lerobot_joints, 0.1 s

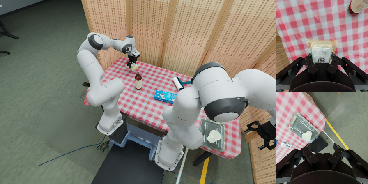R joints -30 -10 -33 -133 -11 109 -60, 167 -636 260, -20 18 -96, -67 -75 0, 85. L joints 69 51 -60 -107 52 124 40, 595 417 88, -1 -4 -100, -99 16 0, 64. Camera -414 -214 1030, 57 32 -76, 48 -88 0
{"right_j1.pos": -29.9, "right_j2.pos": -9.7, "right_j3.pos": -32.7, "right_j4.pos": -132.6, "right_j5.pos": -11.1, "right_j6.pos": 108.8, "right_j7.pos": -59.8, "right_grip.pos": 100, "left_j1.pos": 69.5, "left_j2.pos": 51.3, "left_j3.pos": -60.2, "left_j4.pos": -107.4, "left_j5.pos": 51.9, "left_j6.pos": 123.9, "left_j7.pos": 39.7, "left_grip.pos": 75}

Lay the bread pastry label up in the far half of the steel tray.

{"right_j1.pos": -29.9, "right_j2.pos": -9.7, "right_j3.pos": -32.7, "right_j4.pos": -132.6, "right_j5.pos": -11.1, "right_j6.pos": 108.8, "right_j7.pos": -59.8, "right_grip.pos": 100, "left_j1.pos": 69.2, "left_j2.pos": 47.8, "left_j3.pos": -61.8, "left_j4.pos": -113.4, "left_j5.pos": 53.6, "left_j6.pos": 126.1, "left_j7.pos": 36.2, "left_grip.pos": 75}
